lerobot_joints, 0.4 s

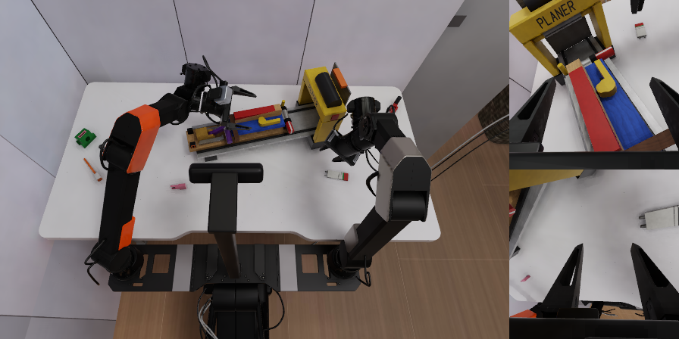R joints 0 93 -69 49 19 35, 283 -278 104, 24 31 -92, -49 -78 -39, 47. L joints -29 127 -97 -2 -60 47, 390 -44 166, -4 -97 -26, -94 12 -31, 96. Camera -178 -37 896, 46 -2 -89, -1 -100 2
{"right_j1.pos": -0.2, "right_j2.pos": 93.1, "right_j3.pos": -69.3, "right_j4.pos": 48.6, "right_j5.pos": 18.7, "right_j6.pos": 35.1, "right_grip.pos": 49, "left_j1.pos": -28.8, "left_j2.pos": 126.7, "left_j3.pos": -96.8, "left_j4.pos": -1.7, "left_j5.pos": -60.4, "left_j6.pos": 46.9, "left_grip.pos": 99}

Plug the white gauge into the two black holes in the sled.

{"right_j1.pos": -8.7, "right_j2.pos": 95.6, "right_j3.pos": -67.2, "right_j4.pos": 51.7, "right_j5.pos": 22.0, "right_j6.pos": 42.6, "right_grip.pos": 49, "left_j1.pos": -28.8, "left_j2.pos": 126.7, "left_j3.pos": -96.8, "left_j4.pos": -1.7, "left_j5.pos": -60.4, "left_j6.pos": 46.9, "left_grip.pos": 100}
